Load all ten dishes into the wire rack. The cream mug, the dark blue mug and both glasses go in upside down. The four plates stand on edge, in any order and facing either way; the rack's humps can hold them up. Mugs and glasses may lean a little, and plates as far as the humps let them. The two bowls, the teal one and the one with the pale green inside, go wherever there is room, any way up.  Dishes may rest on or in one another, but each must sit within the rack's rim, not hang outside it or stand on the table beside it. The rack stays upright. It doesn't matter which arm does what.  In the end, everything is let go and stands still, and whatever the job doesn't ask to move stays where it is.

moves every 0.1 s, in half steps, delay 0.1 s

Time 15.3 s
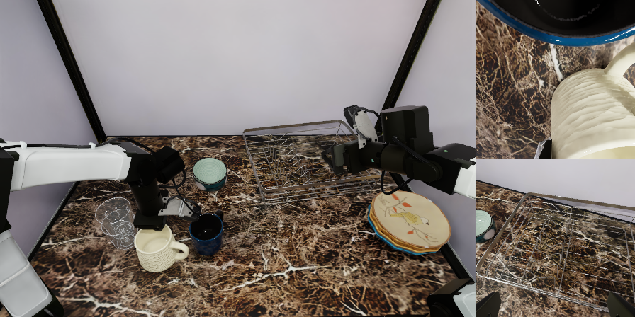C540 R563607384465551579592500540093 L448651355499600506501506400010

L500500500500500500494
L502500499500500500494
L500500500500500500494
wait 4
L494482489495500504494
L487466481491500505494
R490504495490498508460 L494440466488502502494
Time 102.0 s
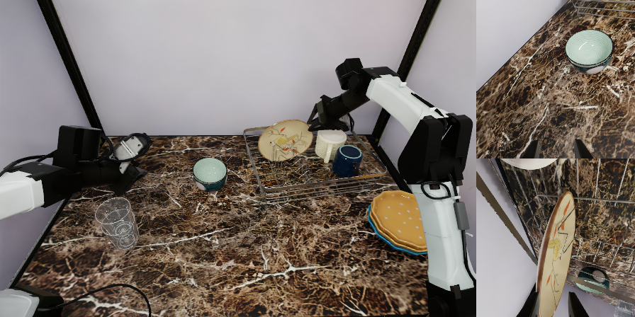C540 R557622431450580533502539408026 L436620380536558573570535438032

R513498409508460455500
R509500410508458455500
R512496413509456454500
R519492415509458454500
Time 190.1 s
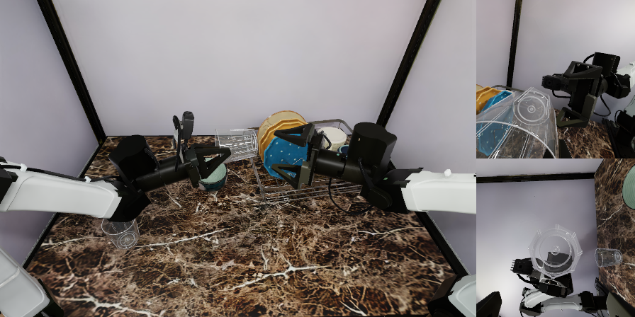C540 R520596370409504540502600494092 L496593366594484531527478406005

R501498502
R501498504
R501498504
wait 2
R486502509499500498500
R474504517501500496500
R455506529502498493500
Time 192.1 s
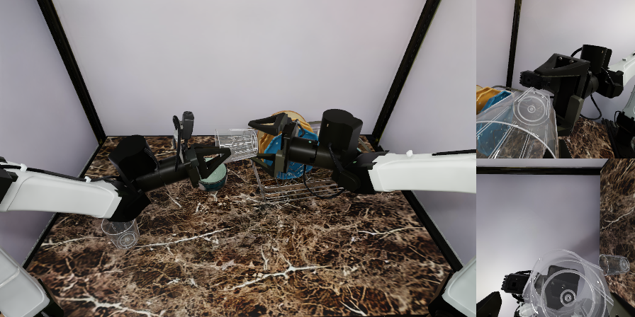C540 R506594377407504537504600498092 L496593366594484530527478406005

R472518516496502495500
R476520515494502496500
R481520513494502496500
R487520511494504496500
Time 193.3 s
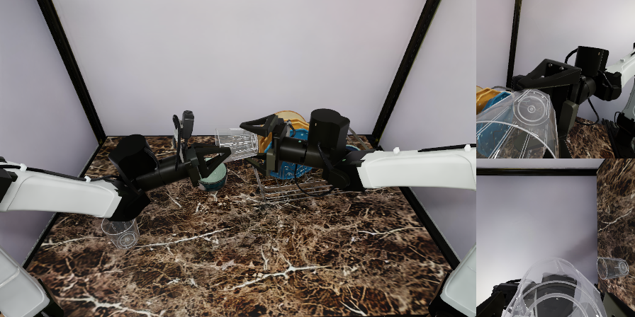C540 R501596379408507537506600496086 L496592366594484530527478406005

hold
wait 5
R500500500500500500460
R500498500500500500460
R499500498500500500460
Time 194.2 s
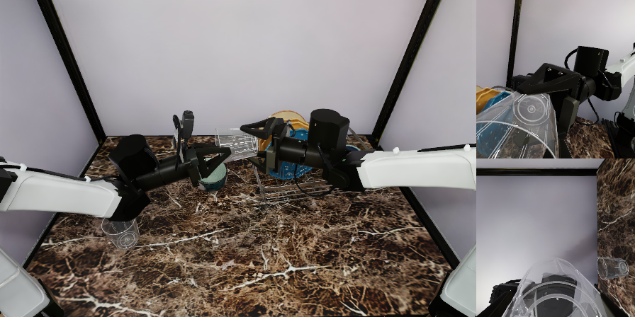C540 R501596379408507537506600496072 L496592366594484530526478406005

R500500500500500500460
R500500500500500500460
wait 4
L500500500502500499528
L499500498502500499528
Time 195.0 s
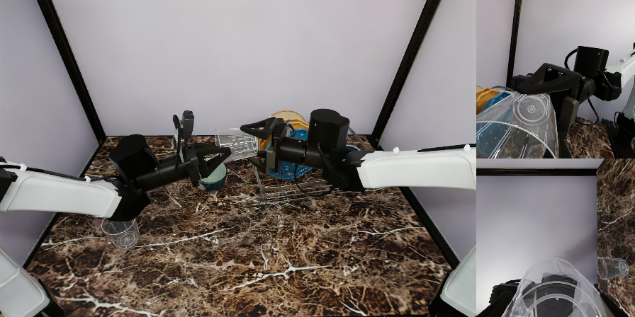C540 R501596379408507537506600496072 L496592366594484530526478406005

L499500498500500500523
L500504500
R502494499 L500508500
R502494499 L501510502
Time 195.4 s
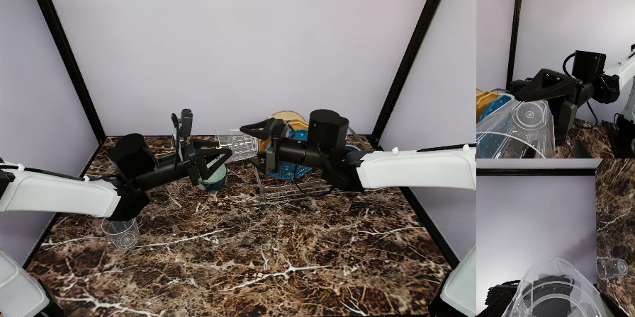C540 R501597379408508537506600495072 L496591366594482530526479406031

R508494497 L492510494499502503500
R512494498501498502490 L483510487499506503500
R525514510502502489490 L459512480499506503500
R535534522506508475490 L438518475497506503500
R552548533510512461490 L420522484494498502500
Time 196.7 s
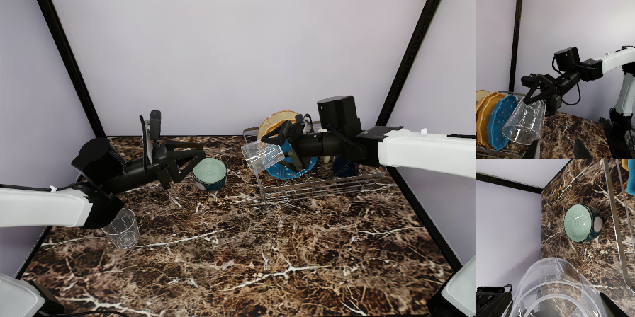C540 R521609387423546543552586500072 L482589361594480529526482405031

R583498507513500457490 L499522503493500505500
R587492512513500457490 L499514504
R579486513513502464490 L500512506
R587482518516504462490 L500512506
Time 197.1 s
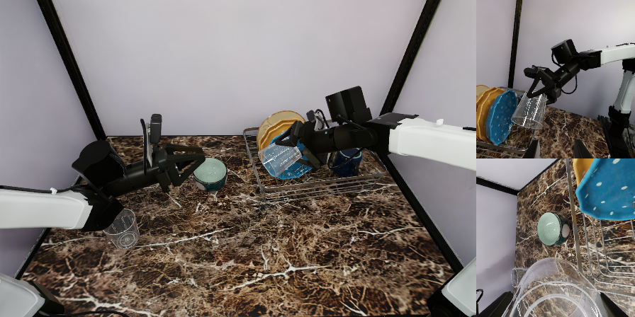C540 R532611390434560545568573502072 L482591361594482529525480405031

R589486519515502459490 L499510504
R577484515515502463490 L501506502
R586482523516502461490
R589490524515502457490
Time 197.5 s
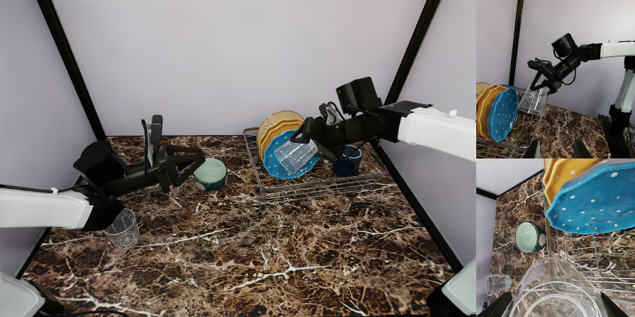C540 R542611393444567549578562504072 L481592362594483530526479406031

R579494519510502463490
R583498526509502459490
R586506529507500453490
R572510524505500460490
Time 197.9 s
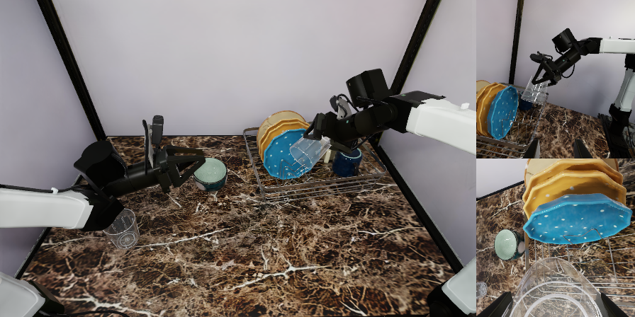C540 R553609398457572554588547506072 L481593362594484530526478406031

R578520530503500454490
R580526529502500451490
R566518526503500459490
R566520530503500459490
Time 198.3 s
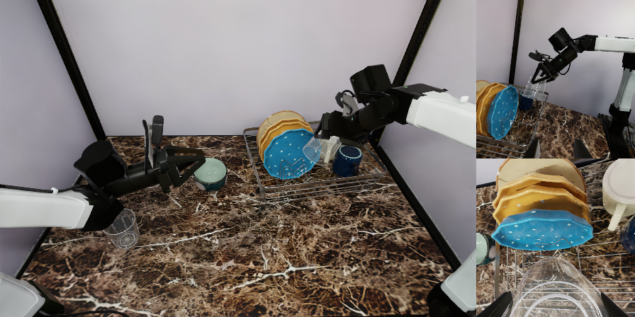C540 R561611402469577556594533507072 L481593362594484530526478406031

R561520528503498459490
R557518531503498459490
R548514521501498468490
R539516514500500475490
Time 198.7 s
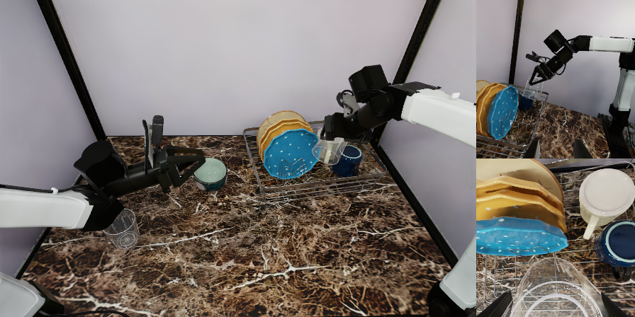C540 R569615407483580557598515509072 L481593362594484530526478406031

R531516510499500479490
R527518512498500484490
R525520512498500484490
R524518513499500485490
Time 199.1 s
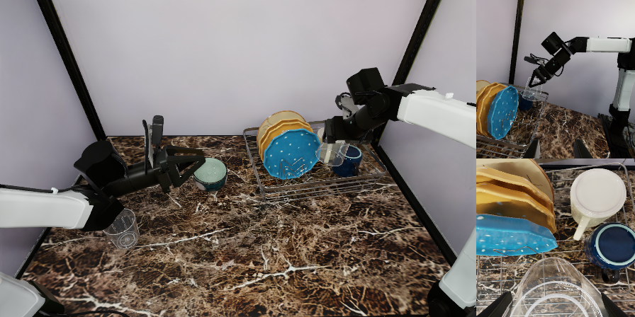C540 R571617409488582556599508510072 L481593362594484530526478406031

R524516513500502487490
R522514514500502487490
R522512514502502489490
R519508512503502490490
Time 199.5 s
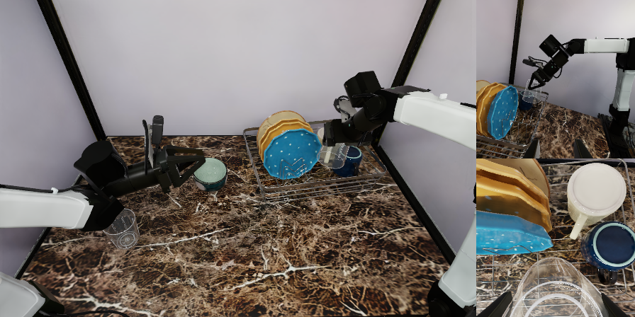C540 R572620409490583554599505511072 L481593362594484530526478406031

R519502510504502492490
R518500509504502492490
R518502509502502493490
R517502507502502493490
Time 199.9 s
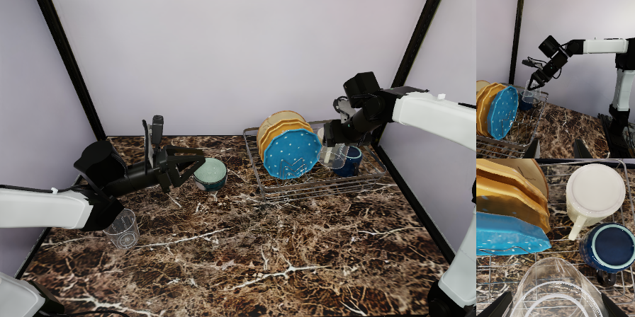C540 R572621410491583555599503511072 L481592362594484530526478406031

R517502507502504493490
R515502505502504495490
R508502506
R503502503
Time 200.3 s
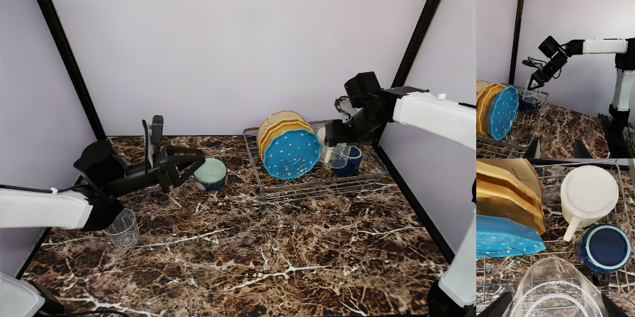C540 R574621410493583556599501510072 L481592362594484530526478406031

hold
hold
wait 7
R499506503505500496490
R498510507510500492490
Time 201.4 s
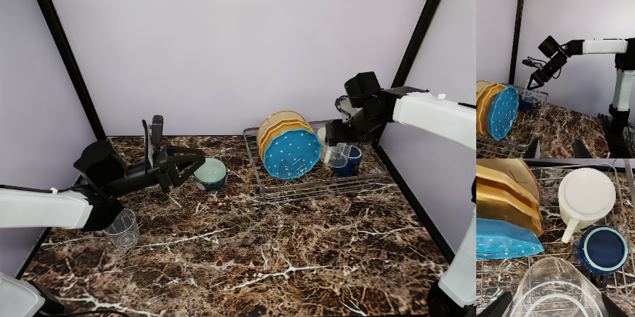C540 R574621411494582556600500510072 L481592362594484530526478406031

R496536508510500492490
R493556505509498495490
R492566503506498498490
R491568503
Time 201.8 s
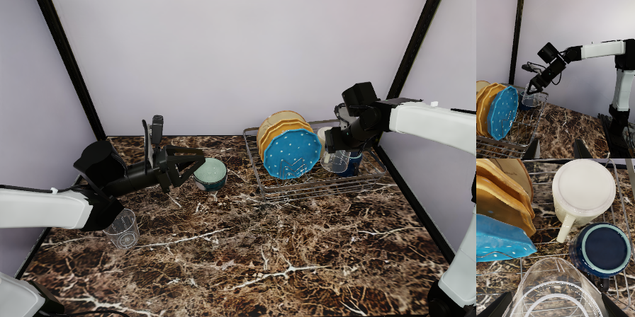C540 R576628411498582557600497508072 L481592362594484530526478406031

R488540508504498501490
R488536508504496499490
R487532507
R490526501
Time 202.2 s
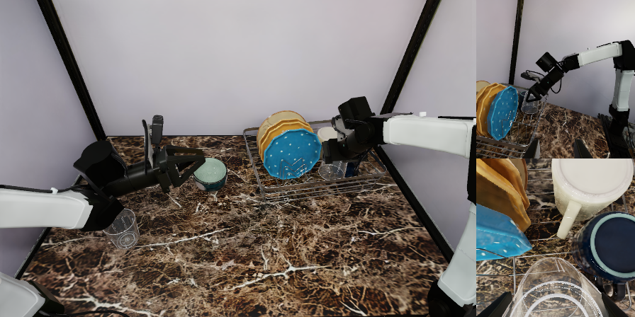C540 R576636411498582557600497508072 L481592362594484530526478406031

R490530497
R491526499
R491526499
R491526499
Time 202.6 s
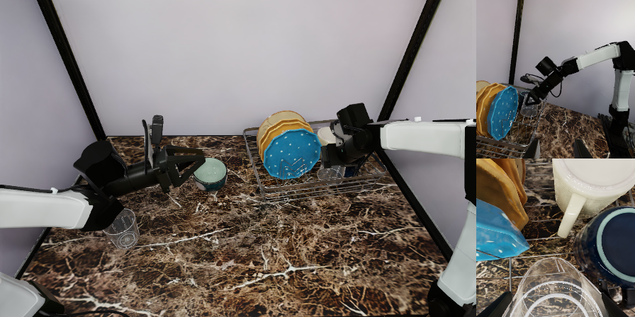C540 R576640411498582558600497509072 L481592362594484530526478406031

R491522499
R490518497499498498490
R492518494
R493520492
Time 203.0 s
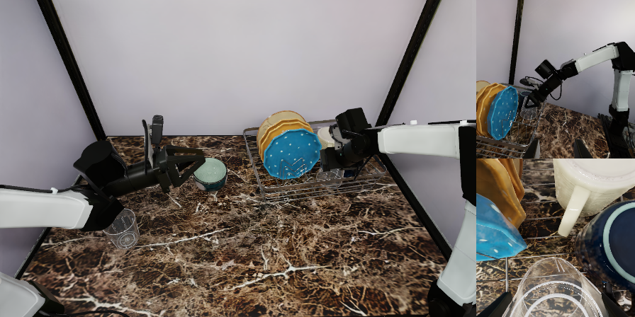C540 R576644412498582558600497509072 L481592362594484530526478406031

R492522490497498497490
R493516492
R492510494
R490504495
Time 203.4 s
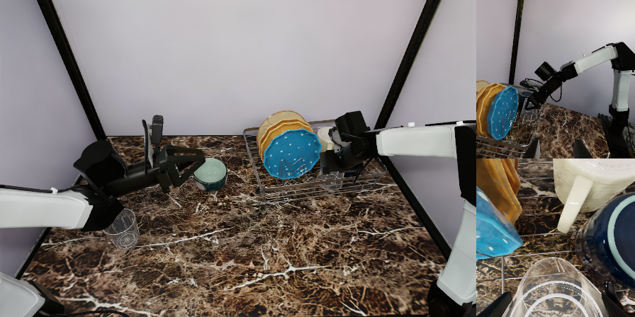C540 R576646411498582557600496508072 L481592362594484530526478406031

R490504495
R490504495
R490504495
R492504494
R494504496
R499504496
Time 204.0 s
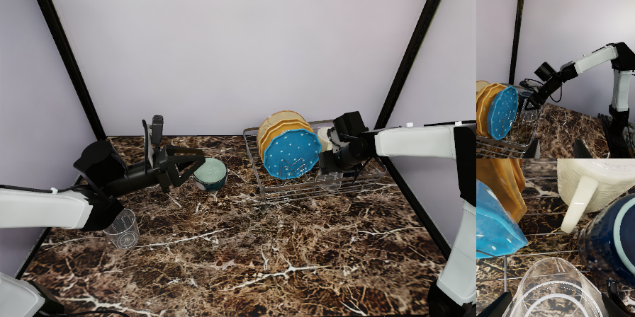C540 R575646411498582557599496509072 L481592362594484530526478406031

R501504497
R501504497
R501504497
R501504497
R501504497
R501504497
R501504497
R501504497
R501504497
R501504497
R501504497
R501504497
R501504497
R501502497
R501502497
R501504497
R501504497498500501515
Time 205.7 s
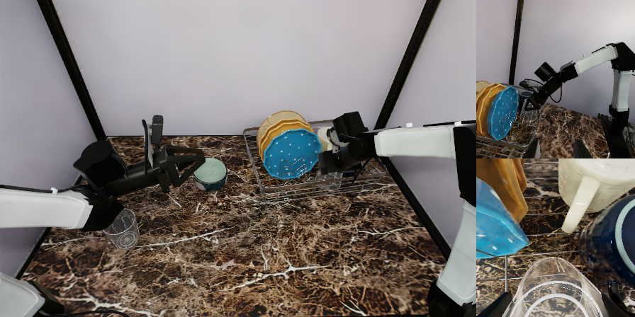C540 R575646411498582557599495509072 L481592362594484530526479406031

R501502497498500501515
R499502498498500501514
R497498499
R498494501
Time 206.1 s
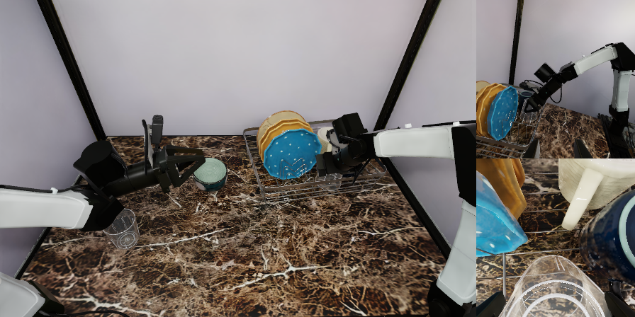C540 R575648410499583556599495510086 L481592362594484530526479406031

R498492501
R498492501
R498492501
R499492503
R499492503
R499492503
R499492503
R499492503
R499492503
R499492503
R499492504
R499492503
R499492503
R499492503
R501492504
R501494504
R499494503
R499494503
R499494503
R501494502
R499494503
R499494503
R499496503
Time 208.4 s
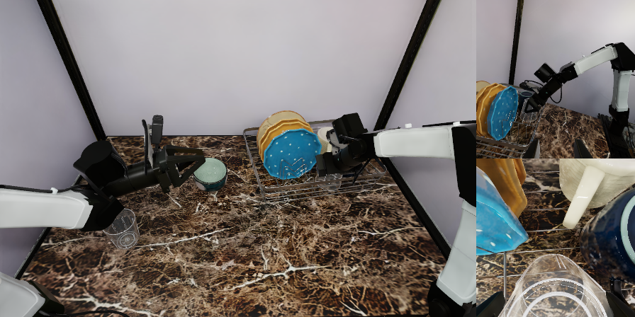C540 R575648410498583556599495510086 L481592362594484530526479406031

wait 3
R503490490497500499500 L501528515493494511500
R505484479493500498500 L500556530485490524500
R507486476493500498500 L500560530483490525500
R506470468493502498500 L494564530481488536500
R508458461492502496500 L487562528482488545500
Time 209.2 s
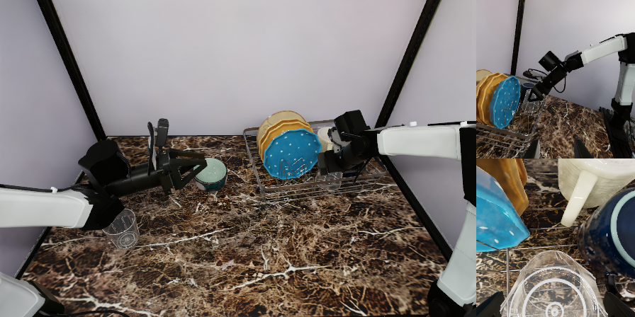C540 R576644408498583556599495510086 L482597363595492531528475407031

R503440465496500499500 L476554515484490550500
R497422473503500501500 L467550503485494554500
R495436480 L468552494485496548500
R497470484 L459560487482498551500
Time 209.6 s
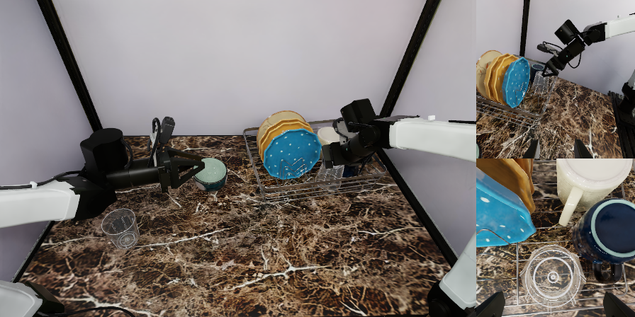C540 R576633405497582558599496511086 L479600365593510535536477410031

R499502485495502498500 L451564481481498555500
R502522487492504496500 L440564479481496560500
R502524489493504498500 L432560475481496562500
R501522491493504498500 L425566473480496564500
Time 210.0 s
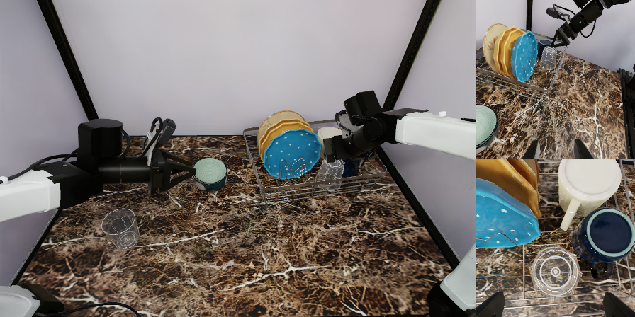C540 R575628405496581559599496511086 L473604363588532535542481411031

R504522492493504498500 L421574473476496566500
R504522492495502498500 L416576472476496566500
R502520495495502498500 L413574469476496566500
R502520495 L410572468474498566500
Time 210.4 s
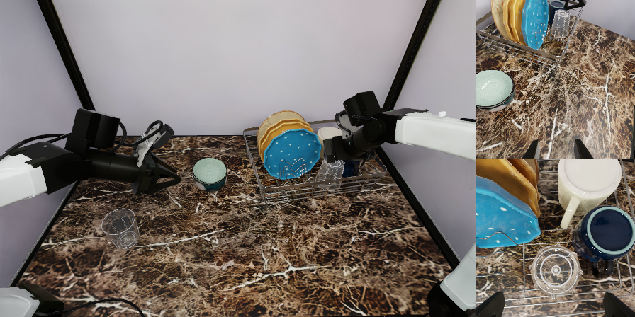C540 R575628404497581558599497510086 L464609361575556535549487414031

R502518495 L407570469474498566500
R502518495 L405568470472500565500
R501516497 L401568467470500566500
R499512498 L400562463470502566500
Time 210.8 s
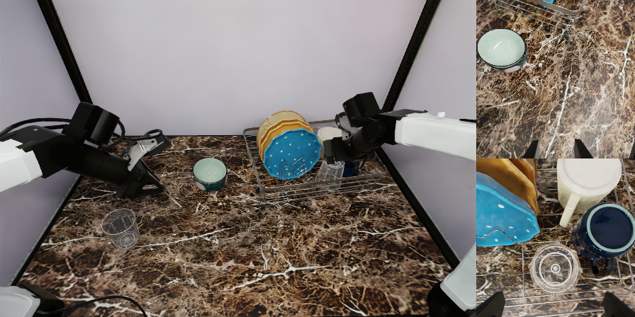C540 R575629404498582558599496510086 L453615359556576532554495416031

R500510500 L399556461469504564500
R500506500 L399548459469504564500
L399542459469504562500
L421532462474504547500
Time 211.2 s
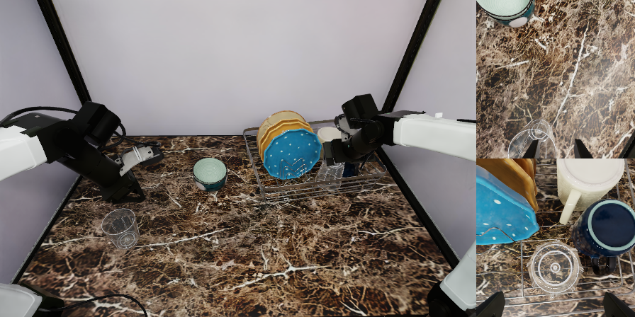C540 R575631404498582557599496510086 L440621357533591524555501417031

L428526464475506543500
L433522466475506538500
L437518471477506538500
L444518473478504533500
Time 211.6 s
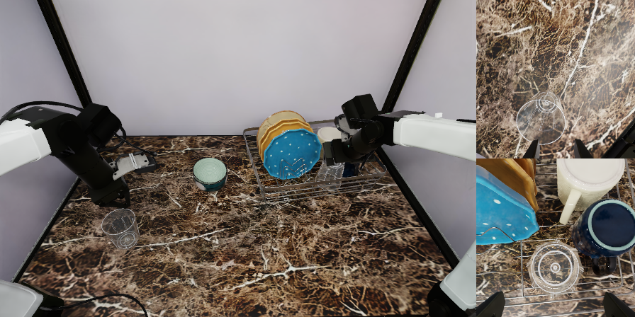C540 R575631404498582557599496510086 L432623355517597517554506416031

L450518473480504528500
L457518475481502524500
L462518477482502521500
L465518478481502519500
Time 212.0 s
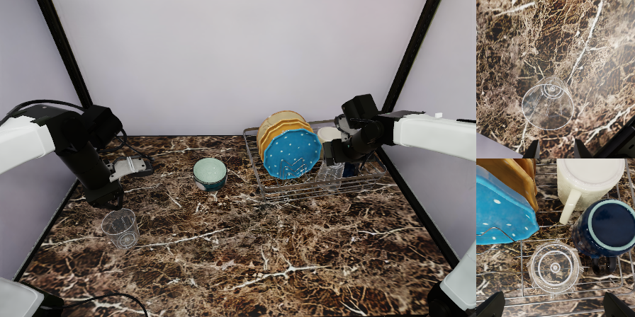C540 R575631404498582557599496510086 L427624354507599514553508415031

L467518480481502519500
L467518480481502519500
L472514480482502515500
L476512479485502512500
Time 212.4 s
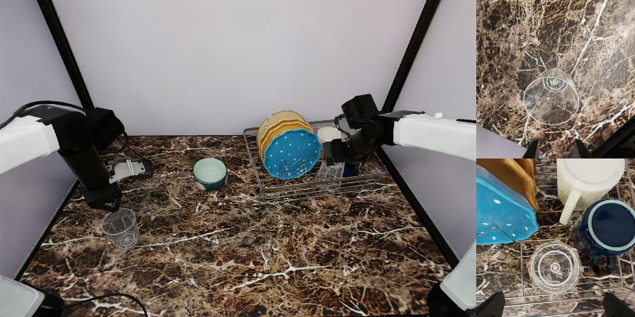C540 R575631404498582557599496510086 L425626354501599511552509415031

L480508479486502509500
L484506478486502509500
L486506477486502507500
L486506477486502507500
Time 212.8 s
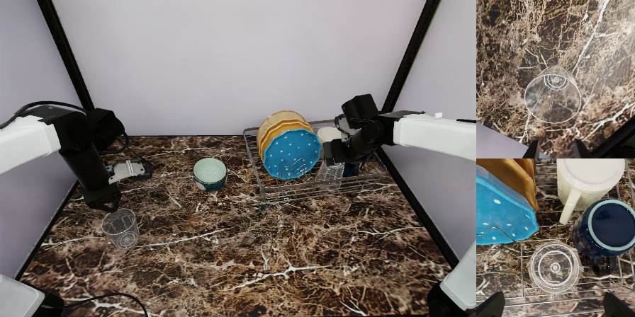C540 R575631404498582557599496510086 L424626354500599510552509415031

L487506481487502507500
L491504486491502505500
L495502491
hold
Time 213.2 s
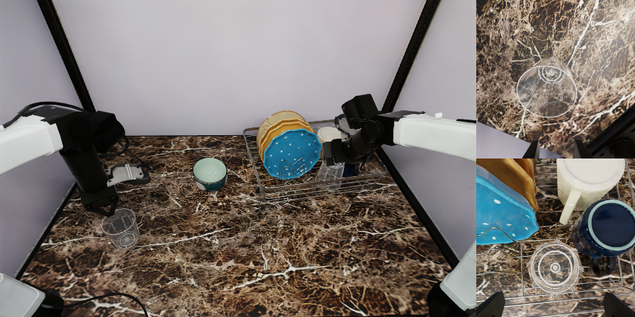C540 R575631404498582557599496510086 L422627352497600505551506414031

hold
hold
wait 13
L508512510506512498500
L514524516509524497500
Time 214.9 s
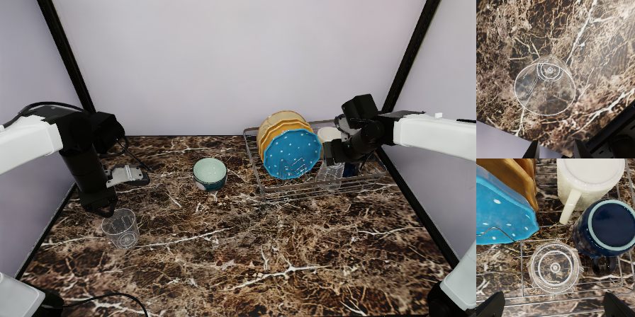C540 R575631404498582557599496510086 L422627351496600504551505414031

L517548505508536497500
L514568486502540499500
L512572475498538501500
L514564478500532500500
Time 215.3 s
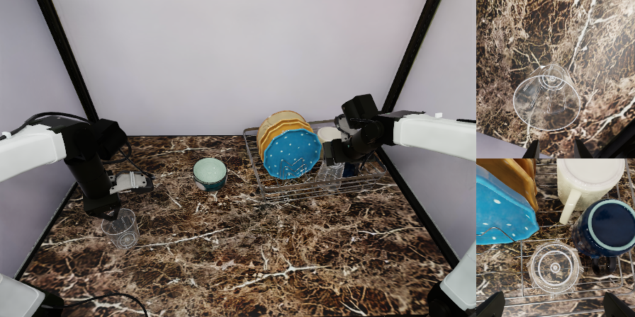C540 R575631404498582557599496510086 L423634352497600507540507409031

L512554487502522499500
L511550490501516497500
L508544493501510497500
L506542494501508497500
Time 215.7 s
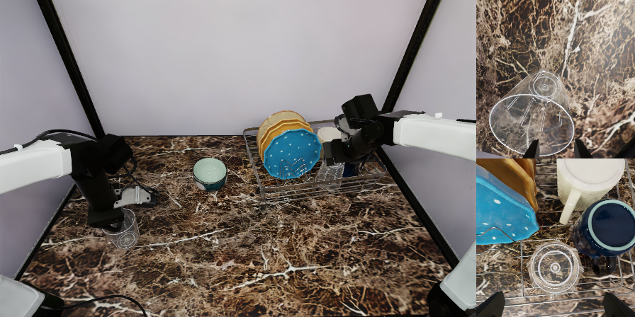C540 R575631404498582557599496510086 L424641350498600507531508405031

L506536492499506498500
L504534488
L500534483494504500500
L499540479492504501500
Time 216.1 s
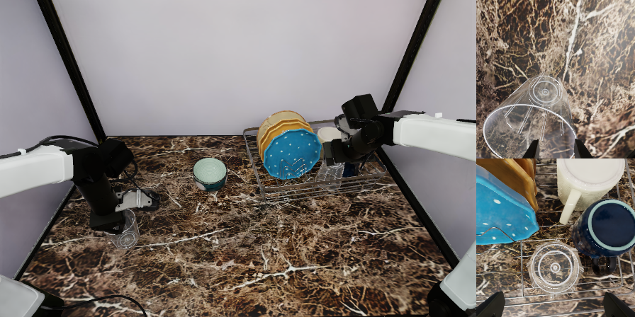C540 R575631404498582557599496510086 L424643351498600509530509405031

L498544477490504501500
L498548475491504503500
L498546477489504504494
L498546477489504504494
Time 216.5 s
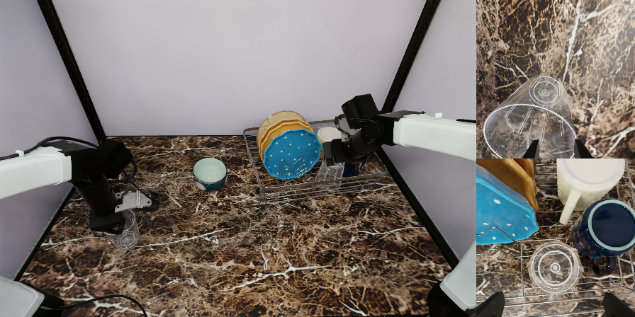C540 R575631404498582557599496510086 L424643351499600510529510405031

L498546477489504504500
L496546478489504504500
L496546478489504504500
L496546478489504504500
L496546478489502504493
L496546478489502504493
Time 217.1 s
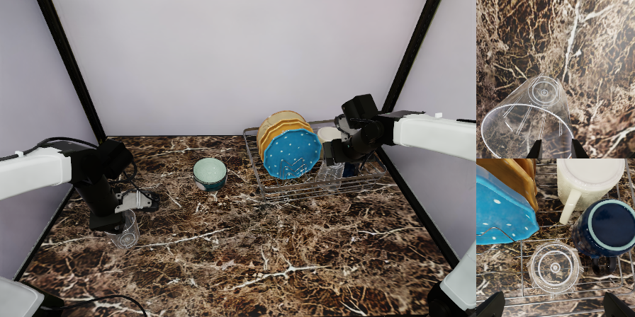C540 R575631404498582557599496510086 L425643350499599510529510405026

L496546478489502504500
L496546478489502504500
L498544477489504504500
L495544479489502504500
L495544479489502504480
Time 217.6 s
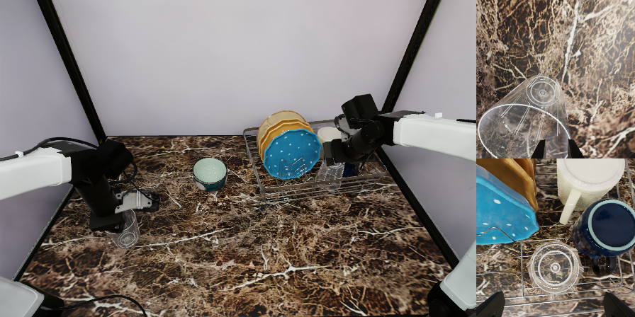C540 R575631404498582557599496510086 L425643350499599510529510405020

L495544479489502504480
L495544479489502504490
L496540478487504505500
L496538478487504505500
